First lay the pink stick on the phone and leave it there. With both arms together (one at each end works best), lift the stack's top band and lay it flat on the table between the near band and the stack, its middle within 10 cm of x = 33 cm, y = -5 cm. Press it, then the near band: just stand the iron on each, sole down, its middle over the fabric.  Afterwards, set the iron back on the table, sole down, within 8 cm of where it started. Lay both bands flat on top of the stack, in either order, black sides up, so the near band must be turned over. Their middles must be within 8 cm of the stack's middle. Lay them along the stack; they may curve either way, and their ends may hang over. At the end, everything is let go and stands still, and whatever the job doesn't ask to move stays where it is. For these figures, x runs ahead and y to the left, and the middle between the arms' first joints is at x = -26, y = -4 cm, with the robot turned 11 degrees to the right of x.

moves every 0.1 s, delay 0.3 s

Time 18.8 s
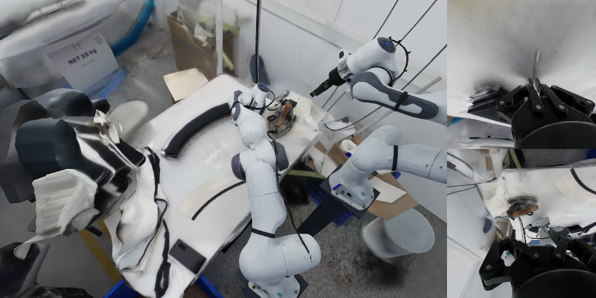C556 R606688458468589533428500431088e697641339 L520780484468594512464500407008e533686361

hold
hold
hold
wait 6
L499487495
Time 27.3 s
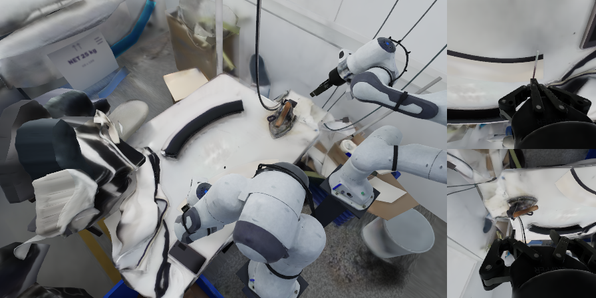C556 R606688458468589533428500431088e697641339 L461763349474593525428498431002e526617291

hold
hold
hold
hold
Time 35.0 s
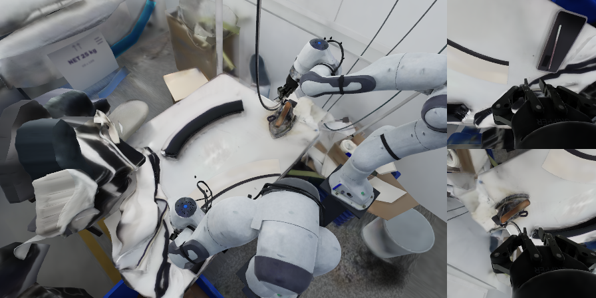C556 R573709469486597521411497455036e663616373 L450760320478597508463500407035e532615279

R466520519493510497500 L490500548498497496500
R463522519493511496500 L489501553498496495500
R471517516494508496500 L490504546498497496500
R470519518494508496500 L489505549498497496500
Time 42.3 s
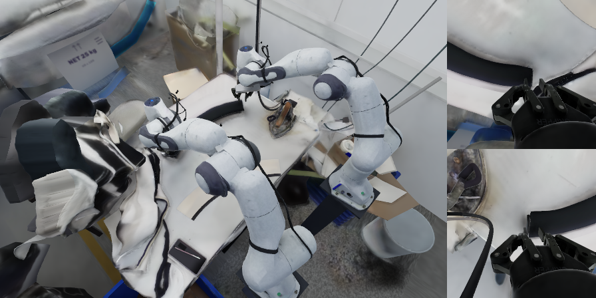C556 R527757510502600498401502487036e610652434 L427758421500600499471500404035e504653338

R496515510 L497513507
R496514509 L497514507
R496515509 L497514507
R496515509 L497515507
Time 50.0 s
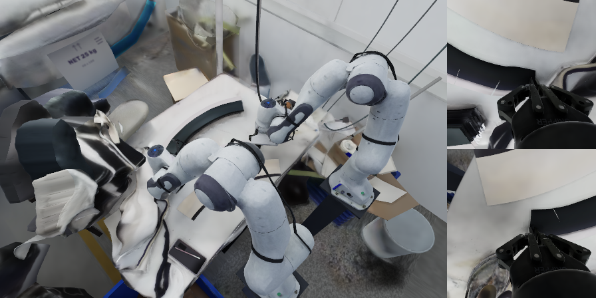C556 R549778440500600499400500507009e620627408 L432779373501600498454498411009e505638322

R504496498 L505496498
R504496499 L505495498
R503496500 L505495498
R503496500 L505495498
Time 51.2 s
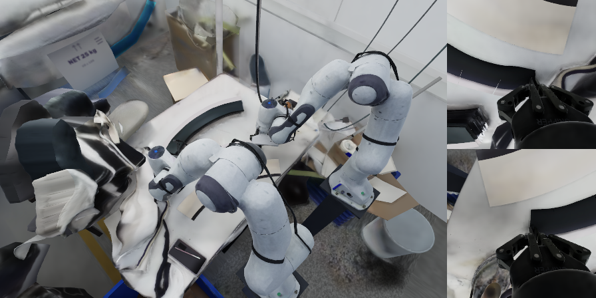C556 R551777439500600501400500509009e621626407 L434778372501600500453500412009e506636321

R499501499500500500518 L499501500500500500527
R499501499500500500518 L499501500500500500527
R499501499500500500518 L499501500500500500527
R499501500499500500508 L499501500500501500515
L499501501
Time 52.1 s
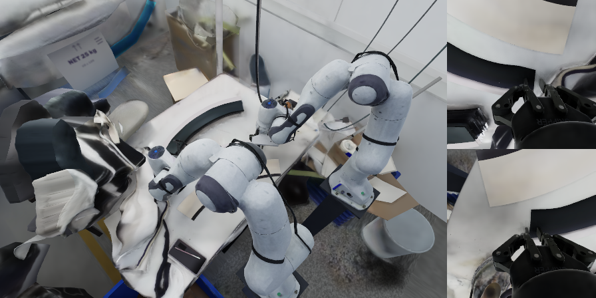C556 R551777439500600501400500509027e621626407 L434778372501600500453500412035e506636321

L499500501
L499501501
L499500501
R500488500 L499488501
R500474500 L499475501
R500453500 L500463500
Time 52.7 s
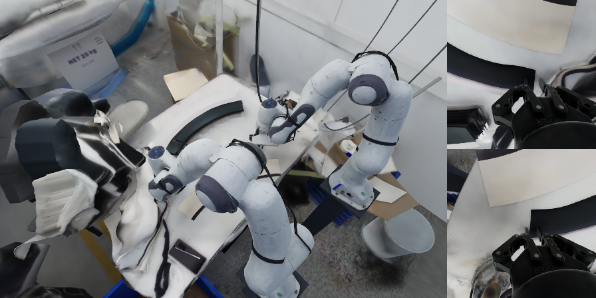C556 R551777439500600501400500509027e621626407 L434778372501600500452500412035e506636321

R501433501 L502455498
R504427501 L503463496
R506429502502500501500 L502475493
R509437501 L502488492
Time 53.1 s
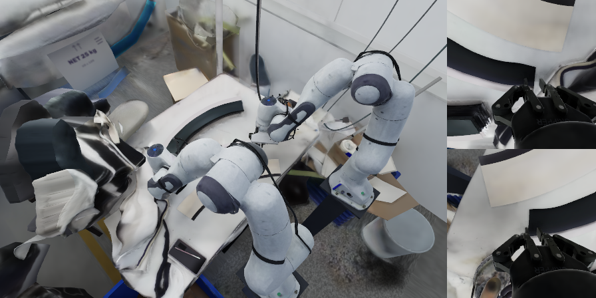C556 R550772439501600499400501510027e624624405 L433773374500600501452501412035e507634319

R514447508501502500500 L502497490497500500500
R520454514500504500500 L503500490496500500500
R522459520500505500500 L503500490496500500500
R526467528500506501532 L502499492497500501500
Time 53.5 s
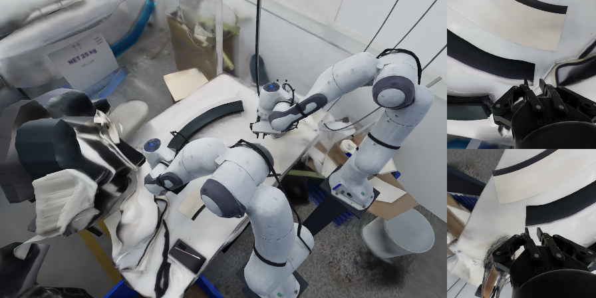C556 R550753440500600500401500510027e635618396 L433765375501600503452503412035e509631316

R529474532500507501532 L501498495
R531480534500508501531 L501498498
R532486535500509501517 L502497500
R533489535500509501500 L502497501
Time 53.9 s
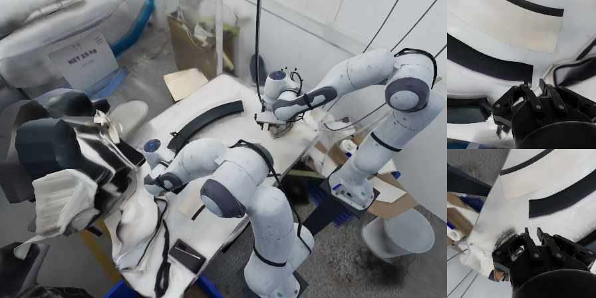C556 R556742447501600500401501516034e642616392 L433766373501600501452501412035e509631316

R533491534500509500500 L502498500
R533491534500509500500
R533491535500509500500
R532490536500509500500
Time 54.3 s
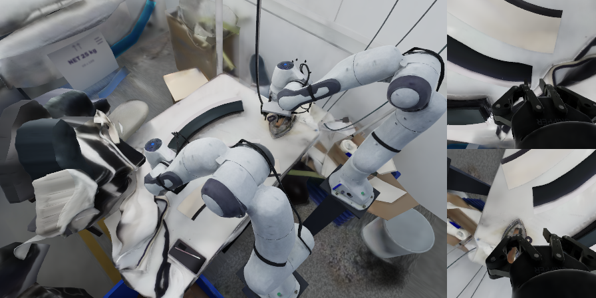C556 R564739458500600500403500525059e645616392 L434766373501600499452500412035e510631316

R532490537501509500500
R532490537501509500500
R530492535501508500500
R522493527500505500500
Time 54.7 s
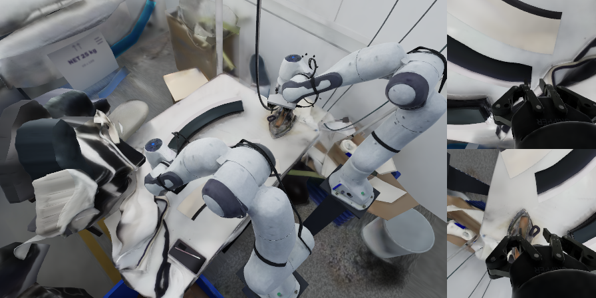C556 R574738469500600500406500535059e646616393 L434765372501600499452500412035e510630316

R518495524500504499500
R515496521500504499500
R513497520500503499500
R512498519500503499500
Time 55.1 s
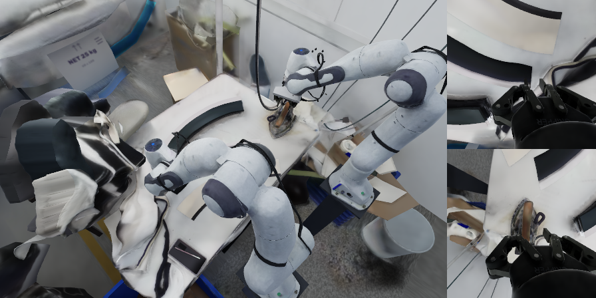C556 R582737478499600500410499543059e648616395 L434765372501600499452500412035e510630316

R511499517
R509499515500502499500
R508499514
R508499513
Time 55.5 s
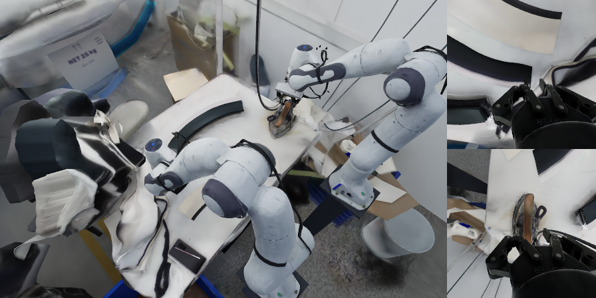C556 R586736483499600500412499547059e648616396 L434765372501600499452500412035e510630316

R508499513500501499500
R508499513
R506500510
R504500508
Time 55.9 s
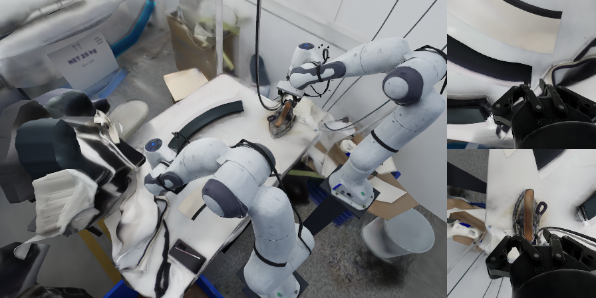C556 R588735485499600500413499549059e648616397 L434765372500600500452500412035e510630316

R502500506
R501499505
R501499505
R502499505
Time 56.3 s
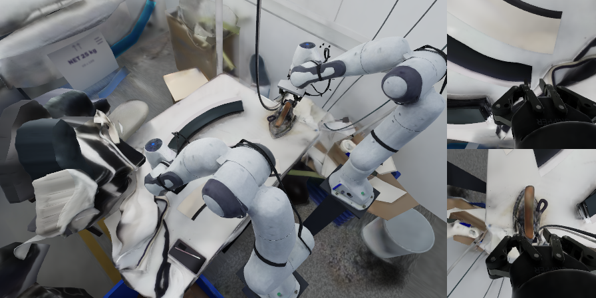C556 R589735487499600500413499550059e648616397 L434765372500600500452500412035e510630316

R502500505
R501500504
hold
hold
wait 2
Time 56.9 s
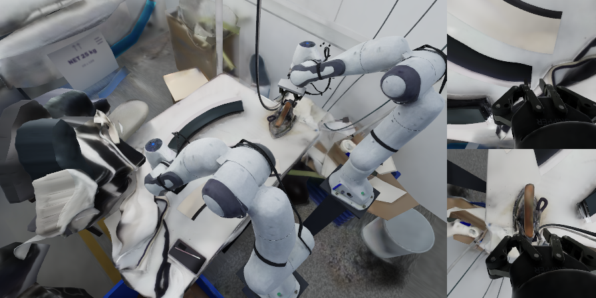C556 R590735488499600500413499550059e648616398 L434765372500600500452500412035e510630316

hold
hold
hold
hold
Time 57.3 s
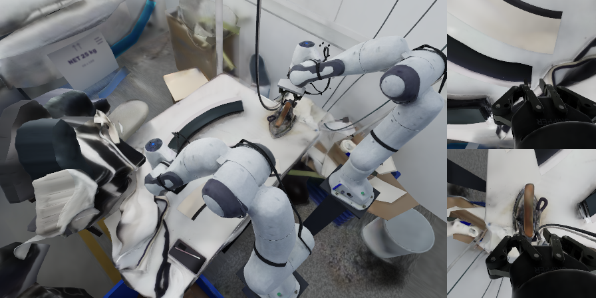C556 R589735489500600500413500549059e647616398 L434765372500600500452500412035e510630316

R500512498
R500524497
R499539496500499500500
R498549497
R498544498
R498541499
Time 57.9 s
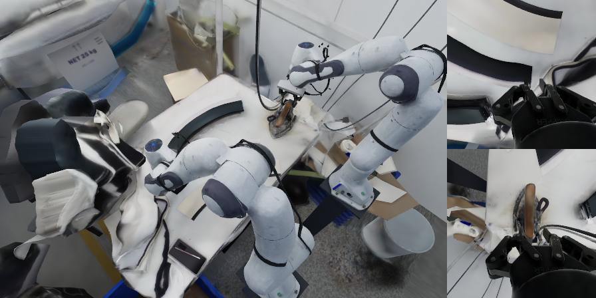C556 R590738488500600499413501549059e646617400 L434765372500600500452500412035e510630316

R498537500
R498531500
R498527499
R498518499
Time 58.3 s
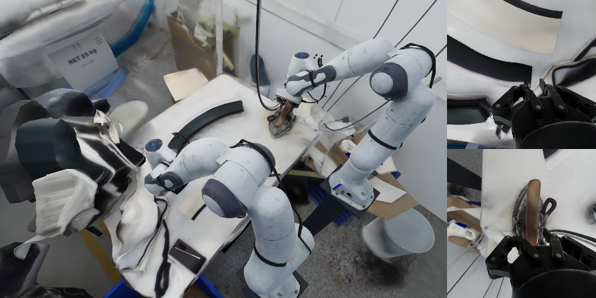C556 R590750487502600499412502548059e642619405 L434765372500600500452500412035e510630316

R498510499
R498504499
R498501499
R499501498501500502460
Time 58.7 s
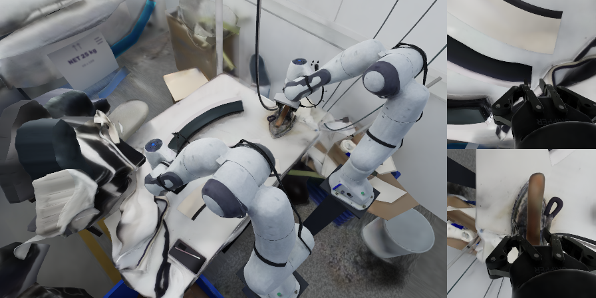C556 R589758487502600499412503548059e639620409 L434765372500600500452500412035e510630316

R500501497500500502460
R500500497500500501460
R500499498500500501460
R499498498500500501466
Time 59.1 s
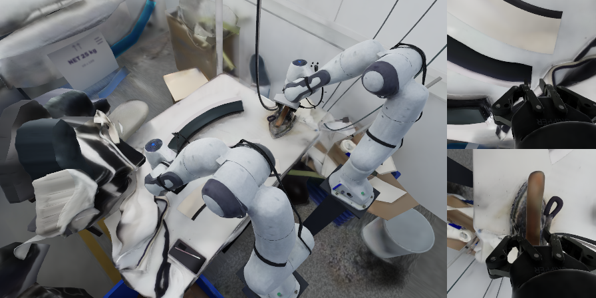C556 R589759488501600500412501548049e639621410 L434765372500600500452500412035e510630316

R499498498500500501466
R499498498500500501466
R499498498
R499498498
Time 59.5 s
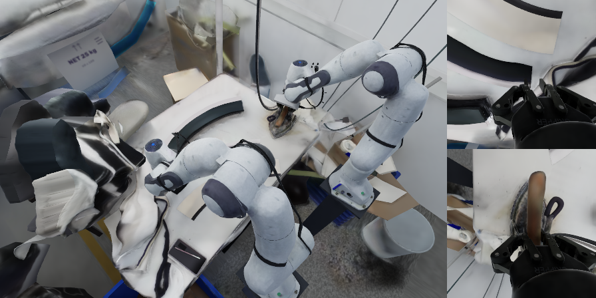C556 R589759488501600500412501548034e639621409 L434765372500600500452500412035e510630316

R500498498
R500498498
R498496500
R496493501
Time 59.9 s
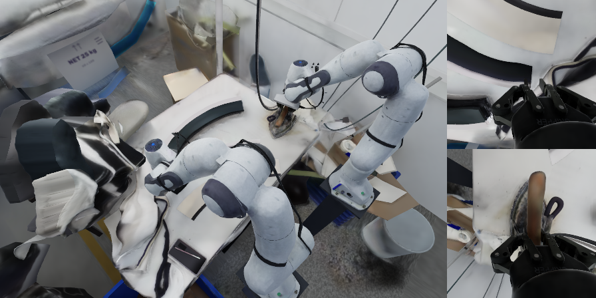C556 R589759488500600500412500548034e639621409 L434765372500600500452500412035e510630316

R494488504
R491484507
R490476508
R488468510
R487455509
R486442510
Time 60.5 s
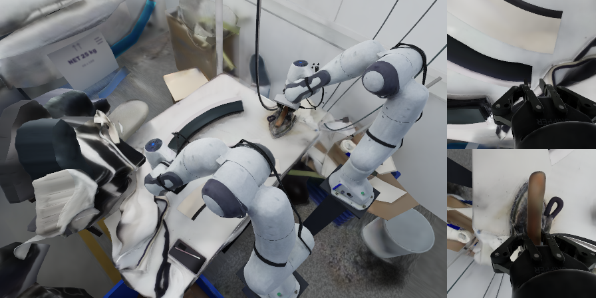C556 R589759487500600500412500548034e639621409 L434765372500600500452500412035e510630316

R476440503502503500490
R466441496503506501490
R462447491503508501490
R457456486503509501490
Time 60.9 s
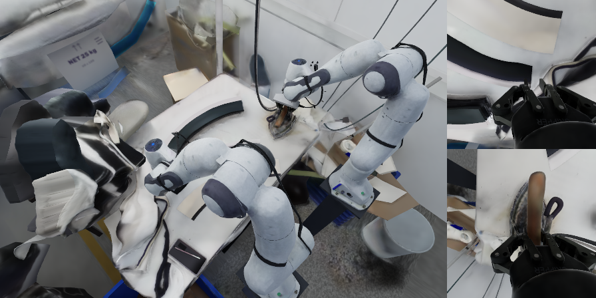C556 R587756486501600497412502547034e639620408 L434765372500600500452500412035e510630316

R456462485503509500490
R457466486503510500490
R456467486503510500490
R456467487504510500490
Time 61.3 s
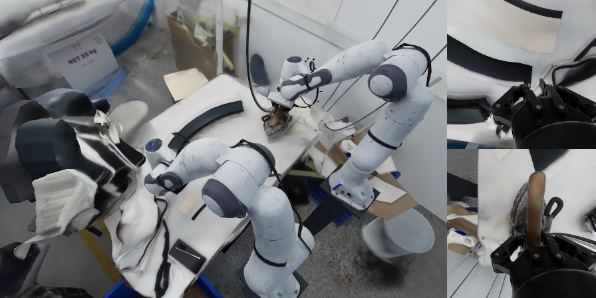C556 R578751479501600497414502551034e640619404 L434765372500600500452500412035e510630316

R455467489504510500490
R453467490504510500490
R452467491504510500490
R451468492504509500490
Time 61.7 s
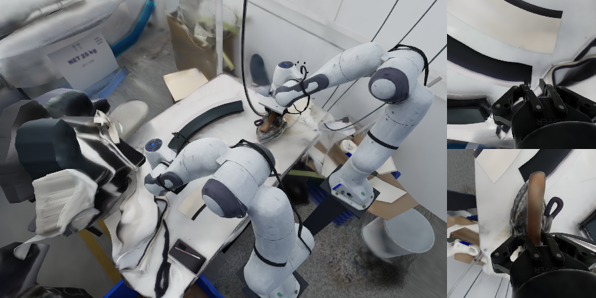C556 R567750469501600497418503558034e638619402 L434765372500600500452500412035e510630316

R450470492504509500490
R449471492504510500490
R449472492504510500490
R449472492504510499490
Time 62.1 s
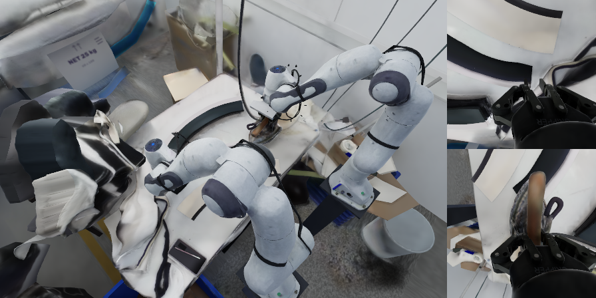C556 R556749460500600497423502564034e635619401 L434765372500600500452500412035e510630316

R448472492504509499490
R448472492504509499490
R448475492505509499490
R448478492505509499490
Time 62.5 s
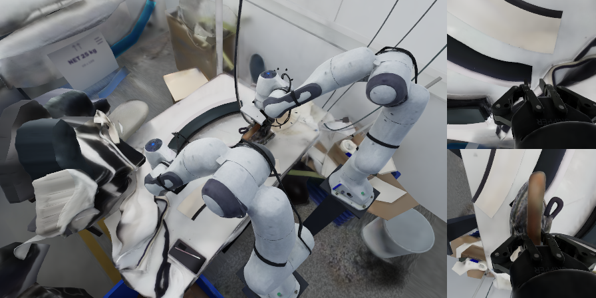C556 R545749451500600496429503570034e631620401 L434765372500600500452500412035e510630316

R452480495505509499490
R462490503505507500490
R471498510505505500490
R479498517505503500490
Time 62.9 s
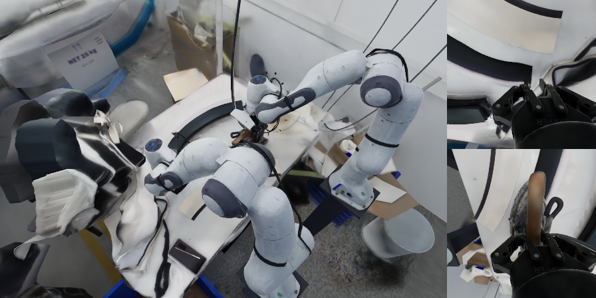C556 R534750442500600496434503575034e626622401 L434765372500600500452500412035e510630316

R483498520506503500490
R484496520506502501490
R484489520506502501490
R485487519506502501490
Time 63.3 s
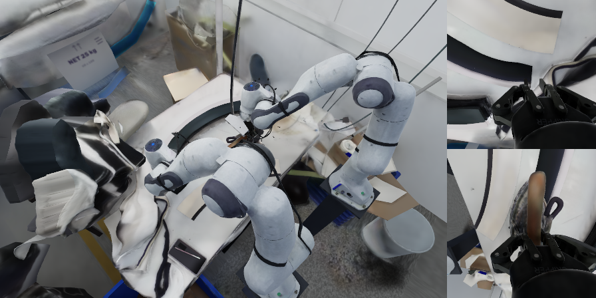C556 R530756438501600495437505577034e621625403 L434765372500600500452500412035e510630316

R488490517505502501490
R489492517505502501490
R490495516505502501490
R491497514505502500490
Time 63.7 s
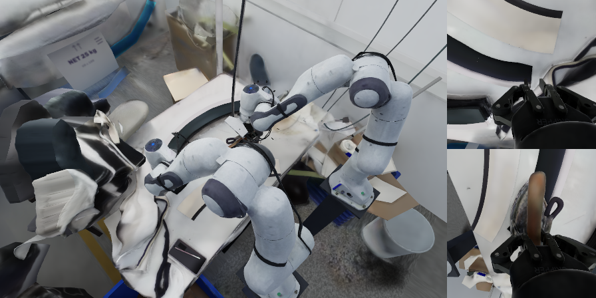C556 R529758438501600495437504577034e620626404 L434765372500600500452500412035e510630316

R493499513505502500490
R494502512505502500490
R494501513505502500490
R495501513505502500490
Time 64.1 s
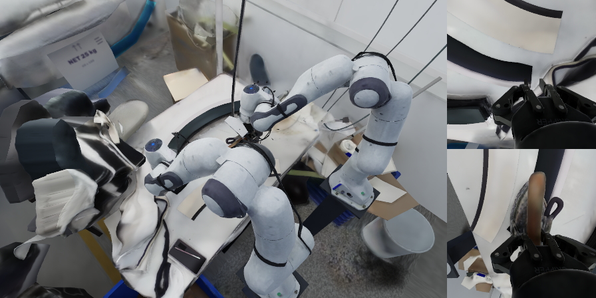C556 R529758438500600496437504577034e619626404 L434765372500600500452500412035e510630316

R495501513505502499490
R495501513504501499490
R495501513504501499490
R495501513504501499490
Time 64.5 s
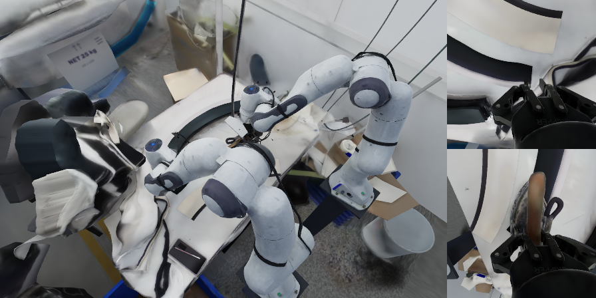C556 R529758438500600496437503578034e619626404 L434765372500600500452500412035e510630316

R495501513504501499490
R495501512503501500490
R495501510
R496501508
